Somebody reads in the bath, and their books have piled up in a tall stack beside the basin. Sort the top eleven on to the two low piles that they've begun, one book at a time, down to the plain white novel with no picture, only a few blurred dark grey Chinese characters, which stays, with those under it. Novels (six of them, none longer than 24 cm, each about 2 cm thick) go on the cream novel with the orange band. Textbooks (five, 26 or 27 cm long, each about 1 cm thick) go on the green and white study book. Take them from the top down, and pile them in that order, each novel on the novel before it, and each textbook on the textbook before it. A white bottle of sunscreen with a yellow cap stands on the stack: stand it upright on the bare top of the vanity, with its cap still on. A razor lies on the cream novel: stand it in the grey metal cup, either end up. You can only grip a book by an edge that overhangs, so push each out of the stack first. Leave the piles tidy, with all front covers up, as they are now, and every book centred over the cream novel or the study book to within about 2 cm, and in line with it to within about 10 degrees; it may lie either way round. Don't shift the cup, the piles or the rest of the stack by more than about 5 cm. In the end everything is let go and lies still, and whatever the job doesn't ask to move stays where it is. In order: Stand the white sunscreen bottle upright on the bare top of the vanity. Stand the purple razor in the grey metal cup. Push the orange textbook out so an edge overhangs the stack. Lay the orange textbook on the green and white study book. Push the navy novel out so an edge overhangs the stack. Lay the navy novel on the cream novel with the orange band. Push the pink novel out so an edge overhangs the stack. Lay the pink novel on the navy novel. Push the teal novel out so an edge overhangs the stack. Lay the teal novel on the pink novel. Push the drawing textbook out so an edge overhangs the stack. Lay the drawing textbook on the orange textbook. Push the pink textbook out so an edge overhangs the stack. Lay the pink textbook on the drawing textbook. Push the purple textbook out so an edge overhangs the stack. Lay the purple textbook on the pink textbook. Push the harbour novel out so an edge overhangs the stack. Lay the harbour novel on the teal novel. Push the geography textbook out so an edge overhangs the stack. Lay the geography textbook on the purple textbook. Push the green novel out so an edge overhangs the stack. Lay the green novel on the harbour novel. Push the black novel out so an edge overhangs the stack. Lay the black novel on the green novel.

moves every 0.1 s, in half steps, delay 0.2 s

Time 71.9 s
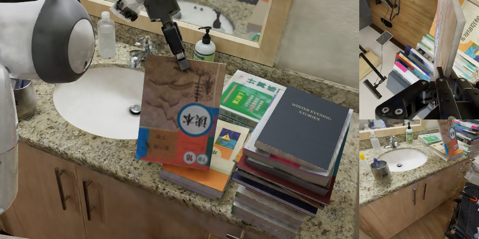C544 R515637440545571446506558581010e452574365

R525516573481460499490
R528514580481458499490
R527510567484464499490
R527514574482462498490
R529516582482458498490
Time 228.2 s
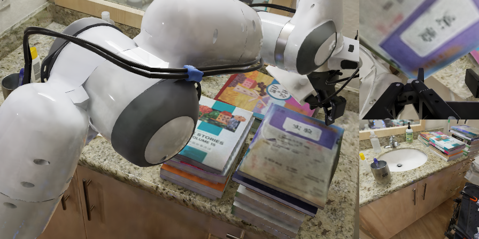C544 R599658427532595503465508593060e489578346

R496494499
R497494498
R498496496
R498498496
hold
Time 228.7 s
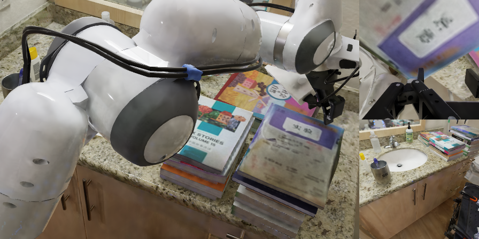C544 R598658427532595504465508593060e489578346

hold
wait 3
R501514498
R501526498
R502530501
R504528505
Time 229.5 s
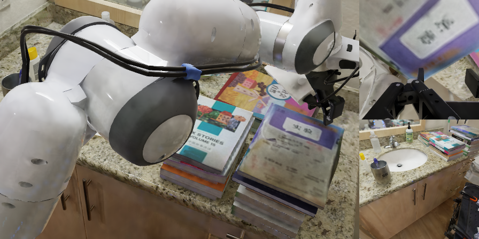C544 R598659426532595503465509593060e489578346

R503520499
R500516493
R492512476
R483512457
R474514442
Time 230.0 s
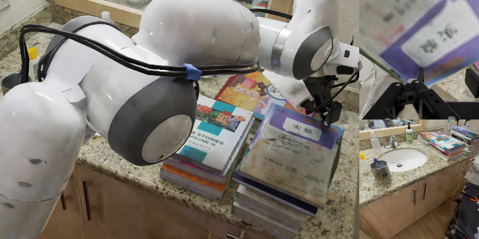C544 R597661425532595503465509593060e488577345

R470514431
R468514430
R467514431
R474508449499502502500
R480504465
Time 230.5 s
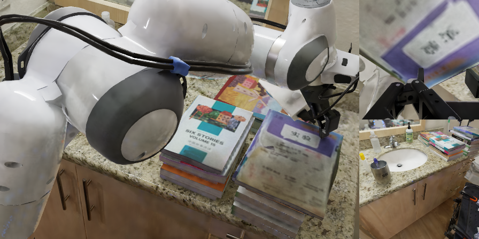C544 R594661417533594504465508593060e484572341

R492474490503512507500
R502446511507522512500
R496434499509536518500
R492432487511544522500
R479452464513550523500
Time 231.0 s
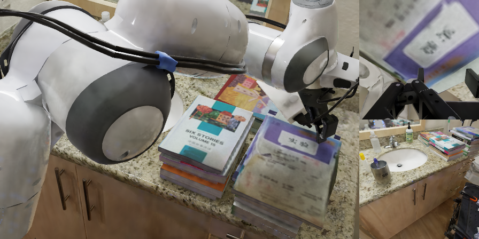C544 R591656413528596503473505596060e481569338

R469470445513552523500
R461484433512552525500
R452490424512554525500
R446492422512554525500
R443490420512554525500
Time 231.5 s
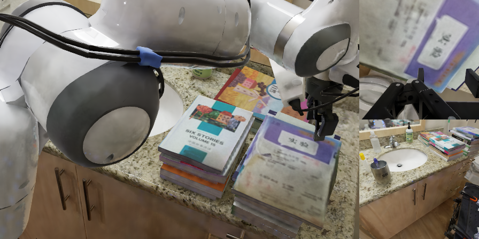C544 R585650404514599505503494600060e477566334

R440490421512554525500
R439490422514554526500
R444490426514552526500
R448492431512552525500
R453494437511552527500
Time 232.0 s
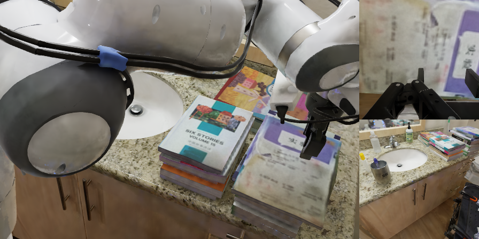C544 R576648390500599512536488593060e471561327

R457494442511554527500
R463496448513554528500
R468496454513552528500
R473498458513552528500
R476498460513552528500
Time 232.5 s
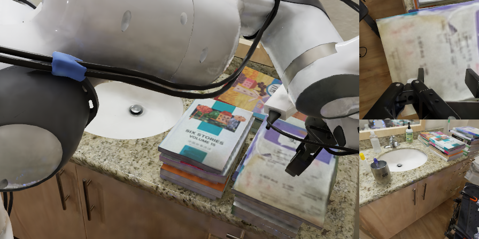C544 R569647378489597524564489576060e466559322

R479498464513552528500
R482498466511552529500
R484498470511552529500
R487498472511552529500
R490500476511552529500
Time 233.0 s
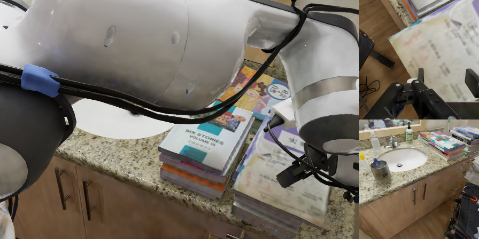C544 R566646371482591538586496551060e464558318

R491500477511552529500
R492500480511552529500
R494500481513552531500
R497502483512550532500
R498502482514550533500
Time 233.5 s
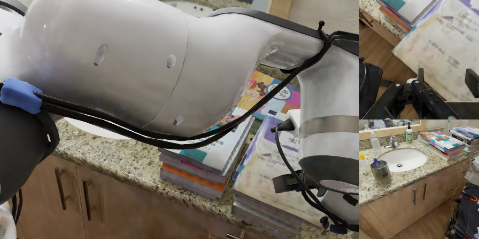C544 R565647367482583552597507523060e463557316

R500502483514550533500
R501504484514550533500
R498504484514548536500
R498504484514546536500
R498506484515544539500
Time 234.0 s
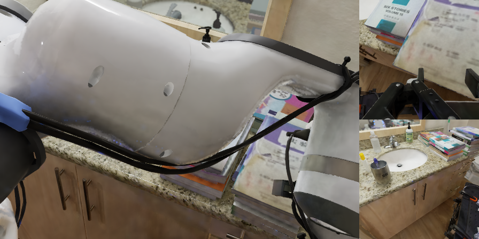C544 R565648363485573566597525495060e463557314

R501506484516544540500
R501508484517542543500
R501510484517540543500
R504516483517538546500
R506520485519536547500
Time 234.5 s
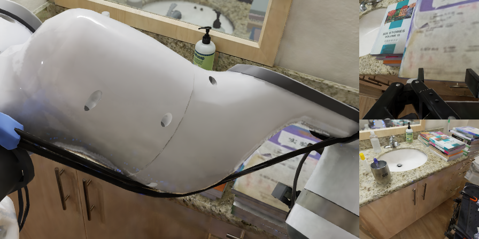C544 R565649360490561578585547475060e463557312

R507524486520532550500
R508526484521530551500
R508528484523526552500
R508530484525522553500
R508534484527516552500
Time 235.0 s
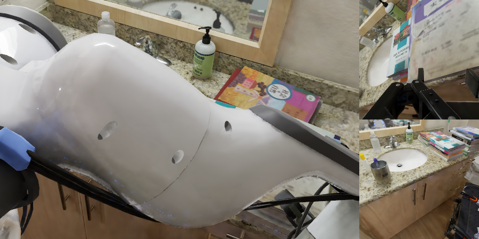C544 R565651357493546588563571468060e468559311

R510536485529514554500
R512538486531510555500
R515538486531508555500
R517538485531506555500
R520538485531506555500
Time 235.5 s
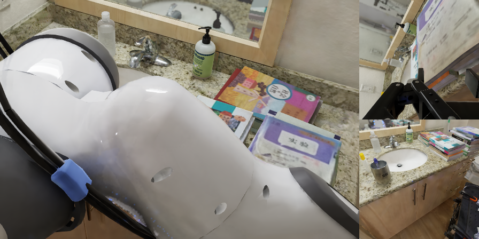C544 R563656355492525597536591480060e478563310

R519538494529504554500
R518538502530504552500
R514530526522500542500
R510522546516498530500
R510512543508494520500
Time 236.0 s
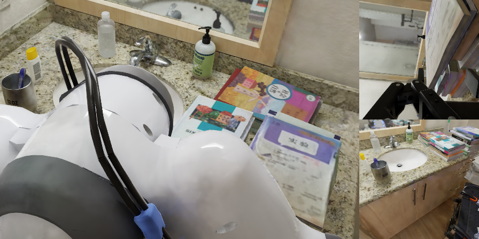C544 R563661354495503600509600498060e489570310

R507504546503494514500
R507500543500494510500
R505502542499494509500
R505504535497494508500
R505506532496496509500
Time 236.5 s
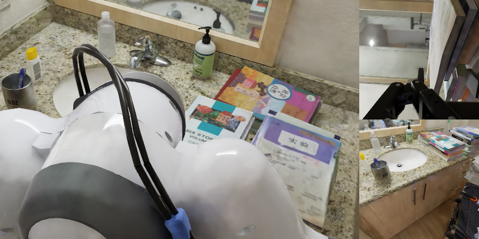C544 R563661362494497600504600503060e493572311

R505508528496498509500
R505508528494498508500
R504510529494498508500
R501510530494498508500
R501508530494498508500
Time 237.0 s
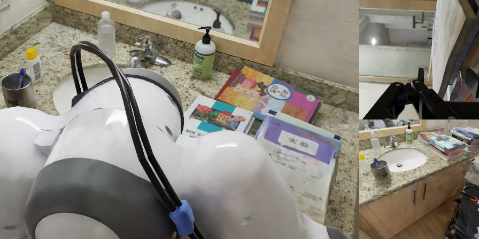C544 R564660365493497600504600504060e493572312

R502508526494498508500
R502508518493498507500
R503508514493498507500
R503508509493500507500
R503508509494498508500
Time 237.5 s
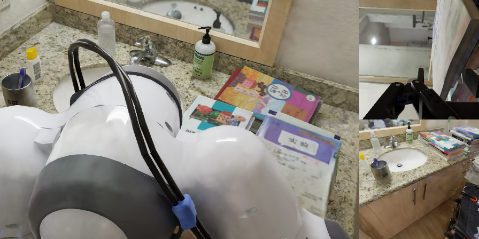C544 R563660368493497600504600504060e493572313

R503510509494498508500
R502508508496498507500
R501506506
hold
hold
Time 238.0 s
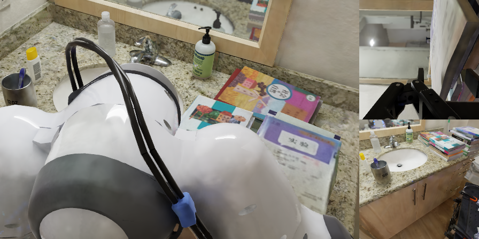C544 R564662369493498600501600502060e492572314

hold
hold
hold
hold
hold
hold
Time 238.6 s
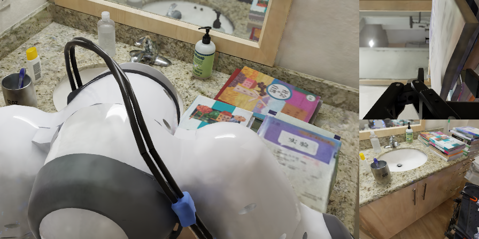C544 R564662369493499600500600501060e492572314

hold
hold
hold
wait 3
R497500493500500500460
R495500489500500500460
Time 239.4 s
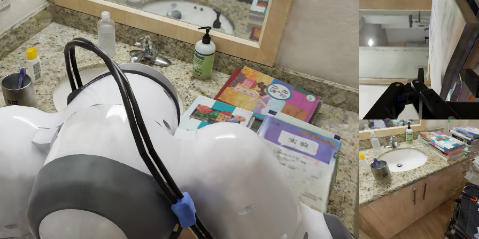C544 R564662369492499600500600501060e492572313

R495500489500500500460
R496498492500500500460
R495498497503500499463
R496498499503500499474
R496498499503500499484
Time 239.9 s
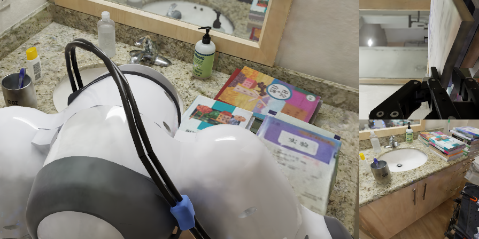C544 R564662367492500600500600500016e492572313

R497498501501500498485
R492472502500496500485
R487446501498492499485
R472426513491478499490
R463410523487466498490
R455410535484456499490
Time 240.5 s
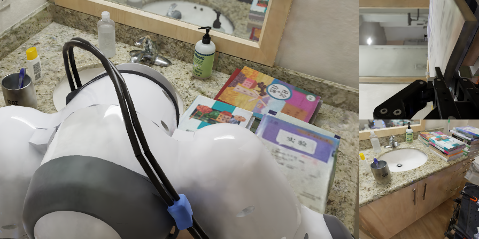C544 R562660367489502599500600498015e491570313

R452418542481450499490
R452428545480448501490
R452438545480448501490
R454442543480448501490
R454444543481448499490
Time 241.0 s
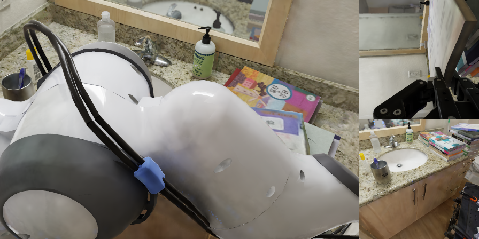C544 R553648374460515590503599485015e486567316

R454444543479448498490
R454446546481448497490
R453450548481448497490
R452452550482448495490
R454458551480448494490
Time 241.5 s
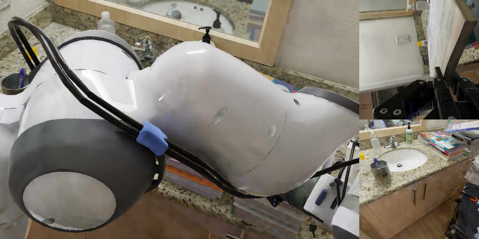C544 R542641381434528570513596474015e485567321

R454462553481448492490
R453466555480450491490
R453468558481450489490
R453470558482448488490
R452472560482448488490
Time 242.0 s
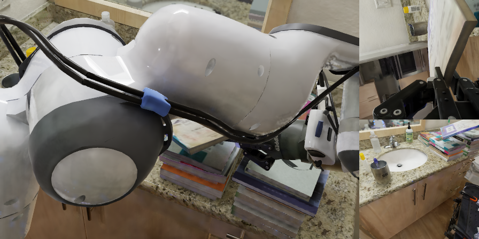C544 R532636390419542541530590467015e484568327

R452474560483448486490
R454476561483450486490
R457478560486450485490
R458478558487450484490
R463478555490450483490
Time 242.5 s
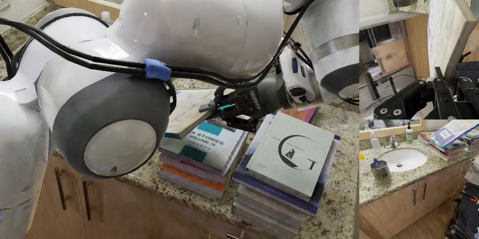C544 R521633401417555508550581469015e483569336

R465478551491448482490
R467478548492448483490
R471478546495446482490
R474478542497446483490
R477480540500446483490
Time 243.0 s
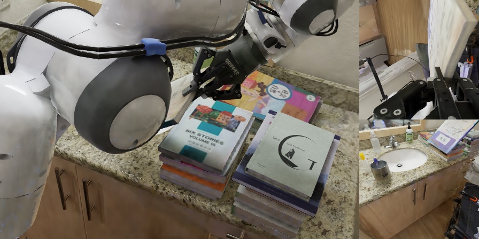C544 R513631409428566479569570482015e480572345

R480480537501446484490
R481480535501446484490
R483478532502446482490
R483480529504444483490
R484480528504444483490
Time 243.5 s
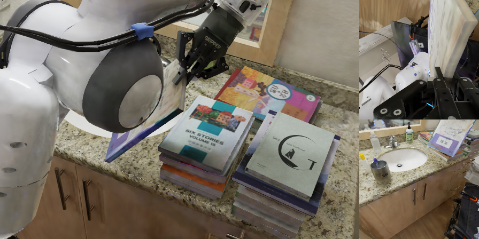C544 R509628415450575458582558505015e476573352

R484480528506444485490
R485480526506444485490
R485480526507444486490
R484480523506442487490
R482482519503442488490
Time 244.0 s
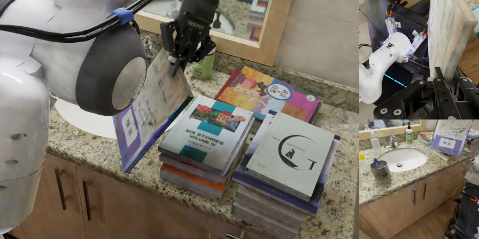C544 R507626419476581446582547533015e469573356

R480486515500440493490
R478488514497440493490
R481490514494440498490
R482492512492440502490
R484492513487440505490
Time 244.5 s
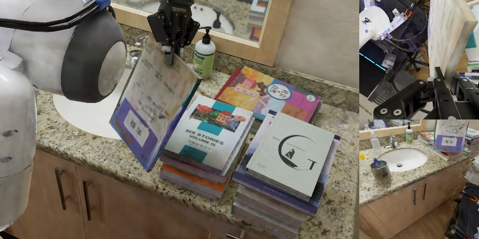C544 R505623424504581442568541561015e462570357

R485492512484440509490
R488492514480442511490
R489492517477444513490
R498494525474444514490
R503496531473444515490
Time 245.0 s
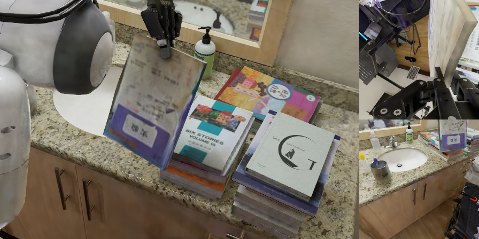C544 R503621426521576439545548575015e458570358

R511494541472444513490
R517492553473444511490
R524490565476444510490
R530490573477444509490
R538490584480442508490
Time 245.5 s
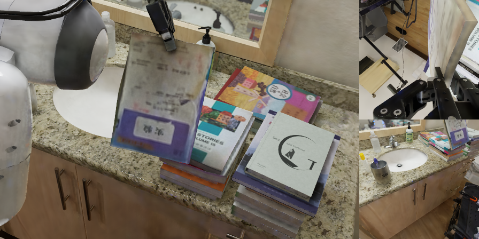C544 R507619432539568438518561577015e456573362

R543490590481442506490
R548490593482442505490
R550490594483442503490
R534492571486458503490
R535492572486458503490
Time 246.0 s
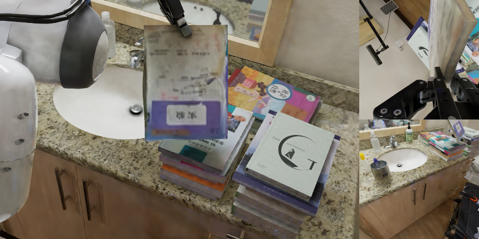C544 R517617447560562449490569572015e456576366

R538490579486456503490
R534490571489460502490
R537492574489460502490
R539494570488460499490
R542494570488462499490
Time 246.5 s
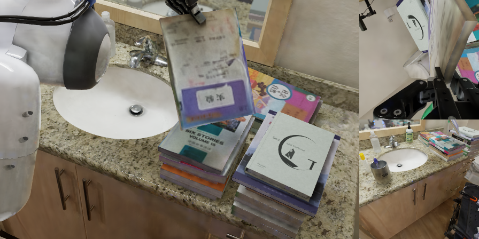C544 R523616457569560460476572565015e456578368

R533498551490472500490
R527500545490474500490
R524500543491476499490
R524500543491476499490
R522502539491478499490
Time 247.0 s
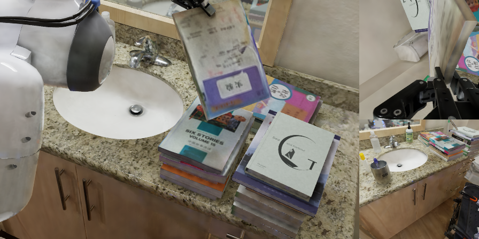C544 R529615465576558470467574558015e458579368

R519502532491482499490
R519502530491484499490
R517500528491484499490
R516500530492484497490
R514500529494484498490
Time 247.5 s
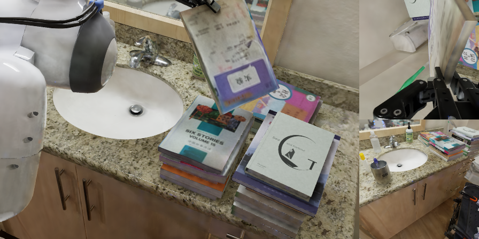C544 R532615469578557475463575554015e458579368

R510500524494486498490
R509500518493490500490
R505500513493492500490
R504500512494492498490
R504500512496492499490
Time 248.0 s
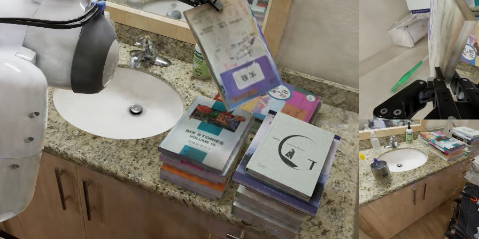C544 R534615471579556477461576552015e459579369

R504500512496492499490
R503500509496494499490
R500500507
R499500504
R497498505
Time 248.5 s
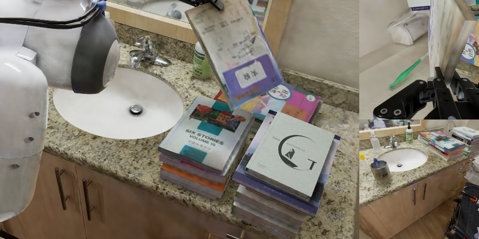C544 R534616472580556479460577550015e459580369

R498498503
hold
hold
hold
hold
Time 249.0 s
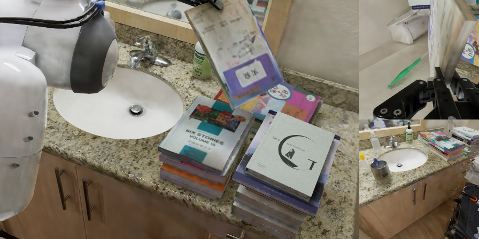C544 R534616472580555479460577549015e459580369

hold
hold
hold
hold
hold
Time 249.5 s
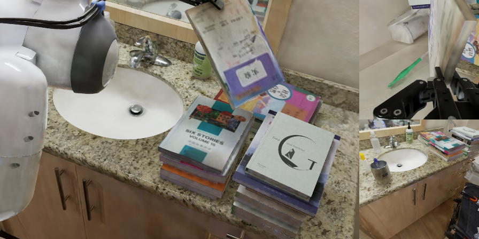C544 R534615473580556479460577549015e459581370

hold
R505508518495496494490
R512518539491490489490
R521532562485486483490
R528544580481482478490
R529544578483484479490
R536550575483482479490
R540552573483482479490
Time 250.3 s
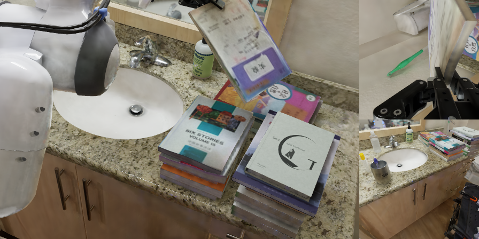C544 R537620481587545481464585539015e459588376

R540548566483482479490
R545556555485482480490
R548564547485482480490
R550568541485484480490
R552572526485484483490
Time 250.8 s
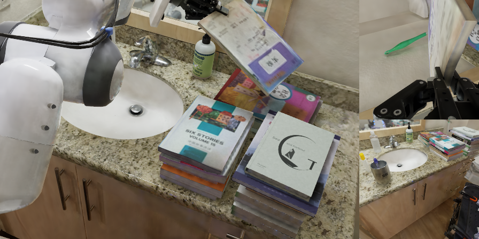C544 R544631492594531487473593525015e459600383

R551578513487486484490
R551578503488488485490
R552582492490488486490
R553586483492488487490
R552588477492490490490
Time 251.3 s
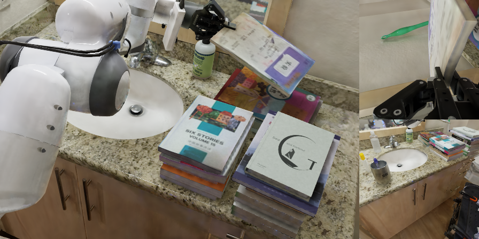C544 R552645496598519493482597513015e462607386

R550592473496490492490
R547594474497492493490
R540584474498492496490
R530580477
R522570481
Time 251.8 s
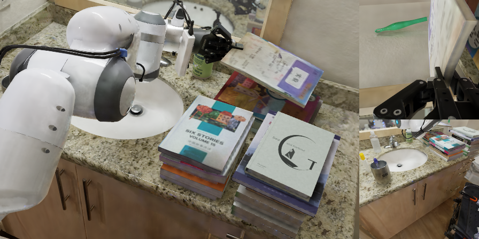C544 R560660494599511498489599506015e464612387

R518560484502498501490
R516552484
R515536486
R513532487506500502490
R512528489506500502490
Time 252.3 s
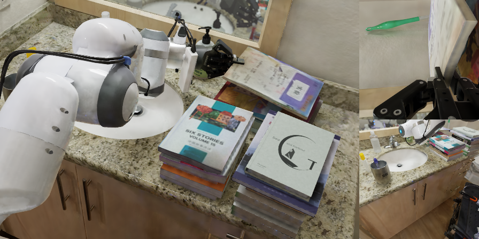C544 R562670493599510499490599503015e465615388

R514528490506500502490
R514530490506500502490
R514532490506500502490
R513532492506500502490
R514526493506500502490
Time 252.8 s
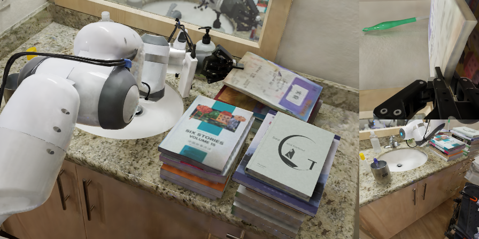C544 R562674492599510499490599503015e465617388

R513520495506500502490
R513514495506500502490
R513510495506500502490
R513508495506500502490
R512508493506500502490
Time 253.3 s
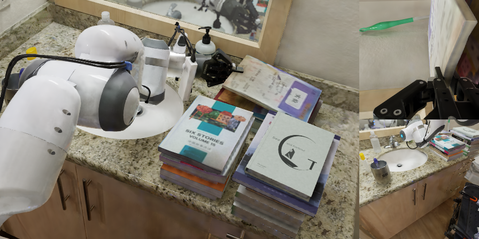C544 R562676492599510499490599503015e465618389

R512510493506500502490
R509508494
R506506495
R502504497
hold
